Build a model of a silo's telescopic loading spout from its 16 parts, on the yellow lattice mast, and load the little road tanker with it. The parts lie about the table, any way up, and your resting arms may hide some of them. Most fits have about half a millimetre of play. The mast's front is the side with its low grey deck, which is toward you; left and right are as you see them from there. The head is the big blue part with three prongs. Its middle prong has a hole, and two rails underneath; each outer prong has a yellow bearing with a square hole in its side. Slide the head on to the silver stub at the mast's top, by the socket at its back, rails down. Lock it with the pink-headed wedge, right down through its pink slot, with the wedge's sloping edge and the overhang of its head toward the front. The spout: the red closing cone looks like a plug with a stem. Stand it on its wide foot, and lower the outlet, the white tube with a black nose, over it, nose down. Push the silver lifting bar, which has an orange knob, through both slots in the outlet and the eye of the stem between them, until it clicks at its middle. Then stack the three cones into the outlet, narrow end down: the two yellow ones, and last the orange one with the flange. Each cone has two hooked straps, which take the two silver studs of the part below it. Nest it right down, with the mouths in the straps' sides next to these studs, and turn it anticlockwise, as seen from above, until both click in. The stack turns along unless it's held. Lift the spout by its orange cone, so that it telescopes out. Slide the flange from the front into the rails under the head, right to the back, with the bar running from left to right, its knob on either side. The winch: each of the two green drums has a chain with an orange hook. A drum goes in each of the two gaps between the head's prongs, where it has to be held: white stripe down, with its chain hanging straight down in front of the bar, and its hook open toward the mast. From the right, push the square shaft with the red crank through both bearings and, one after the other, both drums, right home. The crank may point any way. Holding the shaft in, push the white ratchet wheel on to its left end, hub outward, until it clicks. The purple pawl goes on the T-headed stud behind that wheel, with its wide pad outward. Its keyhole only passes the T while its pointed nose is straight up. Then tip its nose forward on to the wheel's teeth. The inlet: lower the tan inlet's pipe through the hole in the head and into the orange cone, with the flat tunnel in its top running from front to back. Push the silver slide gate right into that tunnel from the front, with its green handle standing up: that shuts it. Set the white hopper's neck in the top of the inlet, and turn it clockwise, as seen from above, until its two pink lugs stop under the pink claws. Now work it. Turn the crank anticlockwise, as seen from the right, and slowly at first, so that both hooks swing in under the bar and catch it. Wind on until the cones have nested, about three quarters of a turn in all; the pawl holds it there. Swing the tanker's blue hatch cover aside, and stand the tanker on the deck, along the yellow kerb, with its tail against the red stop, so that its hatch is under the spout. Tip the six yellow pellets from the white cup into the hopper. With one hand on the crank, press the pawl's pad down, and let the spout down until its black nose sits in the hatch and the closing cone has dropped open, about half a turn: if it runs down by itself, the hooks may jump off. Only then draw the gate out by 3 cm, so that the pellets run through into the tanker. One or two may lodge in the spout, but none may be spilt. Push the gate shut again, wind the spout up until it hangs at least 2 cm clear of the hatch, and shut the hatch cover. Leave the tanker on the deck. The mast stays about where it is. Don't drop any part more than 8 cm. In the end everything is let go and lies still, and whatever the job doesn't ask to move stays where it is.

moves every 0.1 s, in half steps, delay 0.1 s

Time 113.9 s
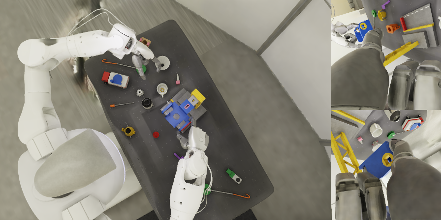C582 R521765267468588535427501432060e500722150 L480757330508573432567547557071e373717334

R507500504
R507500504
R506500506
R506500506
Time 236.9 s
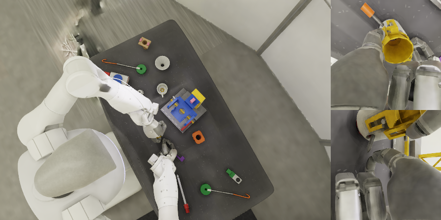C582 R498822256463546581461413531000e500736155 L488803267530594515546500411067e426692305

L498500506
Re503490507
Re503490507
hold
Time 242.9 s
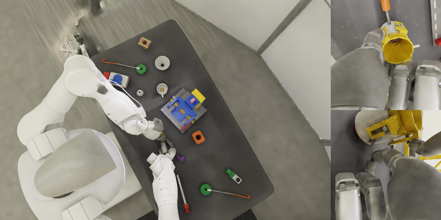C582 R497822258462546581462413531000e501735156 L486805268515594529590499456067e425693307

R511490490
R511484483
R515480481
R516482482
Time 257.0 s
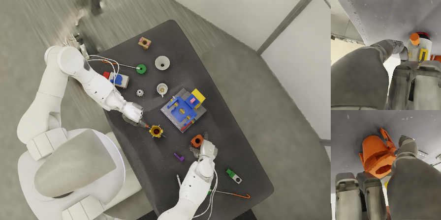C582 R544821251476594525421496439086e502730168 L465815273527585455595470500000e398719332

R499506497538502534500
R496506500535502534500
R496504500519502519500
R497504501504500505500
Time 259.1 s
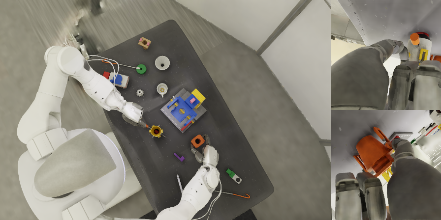C582 R543821251457576549420493440067e501741167 L465815273527585455595470500000e397719332

R496470502
R494472501 Le477514506
R494476501 Le473518509
R490480501498502499490
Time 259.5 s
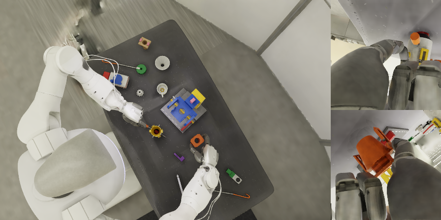C582 R541816252457575549420493441067e501737163 L466815273527585455595470499000e396720332

R483480504
R483480504e497492475
R482480505500502500490e497494475
R481482504 Le483512504
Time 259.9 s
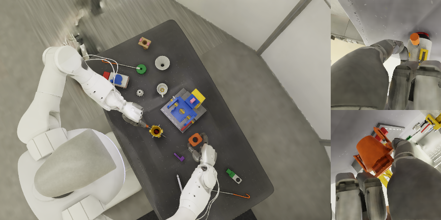C582 R538812252458576549419493441067e501734159 L465815273527585455595470500000e394721333

R481480504 Le482512505
R482480502500502500490
R489486502
R488486504
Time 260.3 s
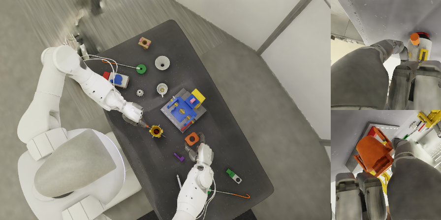C582 R534808253458576550419492442067e501731155 L465815273527585455595470500000e392723333

R482484505
R481482504500502500490
R481482504 Le489508502
R481482504500502500490 Le489508502
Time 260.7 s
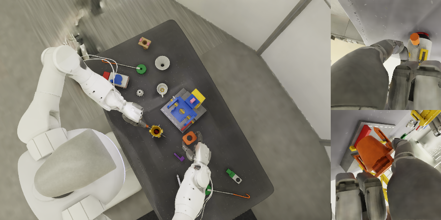C582 R530804254458576550418492443067e501729153 L466815273527585455595470499000e392723333

R480482506
R480482506501502498490
R486486503
R486488503 L501504498
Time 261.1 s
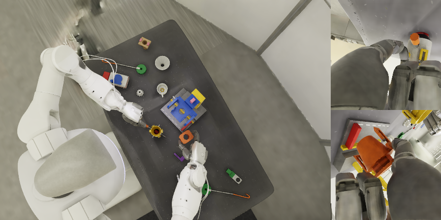C582 R525801256459576551417492444067e500727150 L465815273527585455595470500000e391724333

R481486504500502500490 L502506497
R480484506 L505508496
R480484506500504500490 L505508496
R478484505 L504508498e497512501
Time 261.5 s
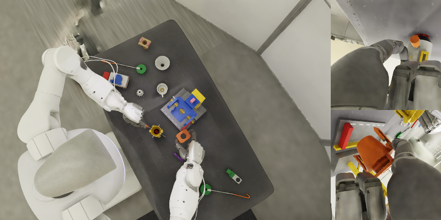C582 R521798257459576551417492445067e500726148 L466816272527585455595470499000e392725333

R478484505 L504508498e497514501
R480484506503502499490 L502510497
R485488505 L502506497
R483490504 L502504497
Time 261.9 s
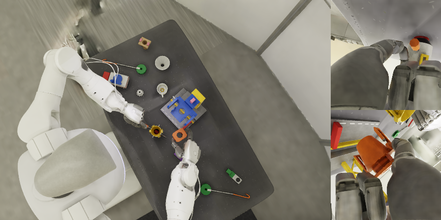C582 R516795258460575553416493446067e499725147 L466818272527585455595470499000e392727333

R480488506 L504506498
R477488506500502500490 L504506498
R477488506 L504506498
R477488506503502499490 L504506498
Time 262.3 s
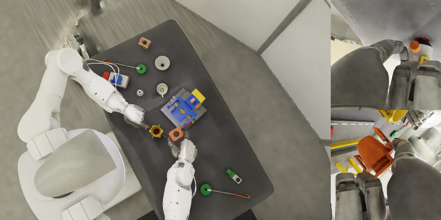C582 R512793259460575553415492447067e499724146 L467819271527585455595470499000e393728333

R477488506 L504508498
R476488504501504498490 L504508498e496514500
R483490504 L504504498e493512500
R483496504
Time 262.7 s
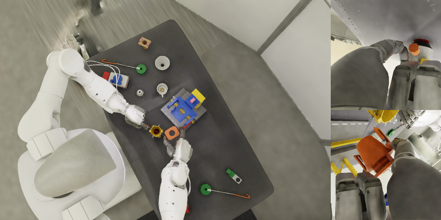C582 R507791260462575555414494449067e498723145 L468820270527585455595470499000e394730333

R478498505 L502502501
R472496506
R472496506500502500490 L502502501
R472496506
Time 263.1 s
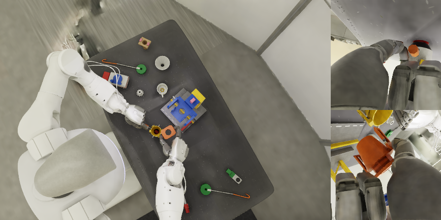C582 R502790261462575555414494449067e498723145 L468821271527585455595470499000e394730333

R472498506501502498490 L503502499
R475498505
R481498504
R483502504500502500490 L502500501
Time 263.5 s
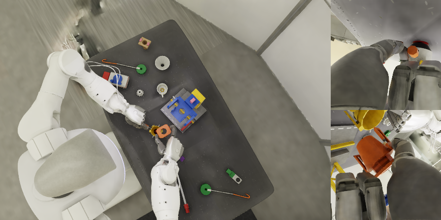C582 R496789262463575556413494450067e499723145 L468821271527585455595470499000e394731332

R484506502
R484508502 L502500501
R484506502 Le492508502
R486506503 L502502501e492508502
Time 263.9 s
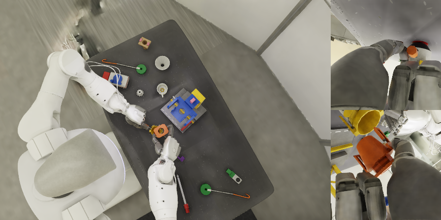C582 R493790263464575556413494451067e499724146 L468821271527585455595470500000e394731332

R489506502500502500490
R490506501
R490504501
R490504501
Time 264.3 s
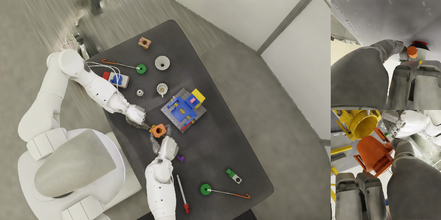C582 R491792263464574556412494452067e499724147 L468822271527585455595470500000e393732333

R492504502
R493504500499500497490e504488512 L502500501
R493502500e504486512
R493500503
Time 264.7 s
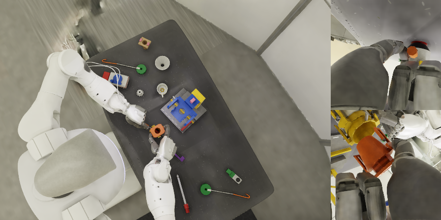C582 R489793263465575556412495452067e500724149 L469822271527585455595470500000e393732333

R493502503
R494504501
R493504500 L500502500
R493504500500502500490
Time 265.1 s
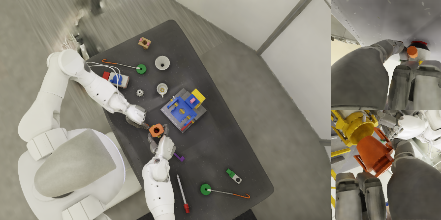C582 R488793263465575556412495452067e500723150 L469822271527585455595470500000e393732332

R493502500e503488514
R492502502e505484515
R493500503 L502500501
hold
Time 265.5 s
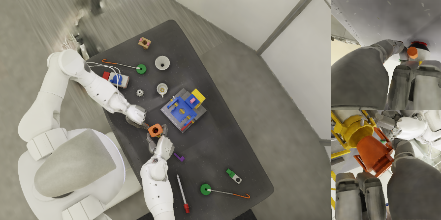C582 R486794264466575556412495453067e501722152 L469822271527585455595470500000e393732332

hold
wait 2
R500502500500498500490
R501506498500494500490
R501508498500492500490
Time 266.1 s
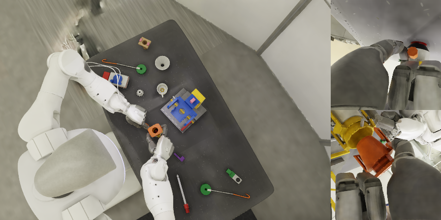C582 R486794264465575556413495452067e501722152 L469822271527585455595470500000e393732332

R501508498499492502490
R501508498499494502490
R500508500
R500508500
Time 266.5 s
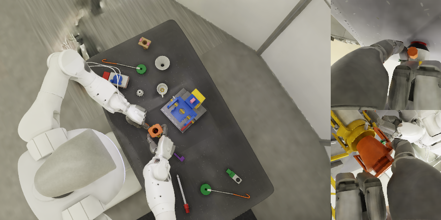C582 R486796263462575554415494448067e501722152 L469822271527585455595470500000e393732332

R500506500
R500506500
R500506500
R500508500
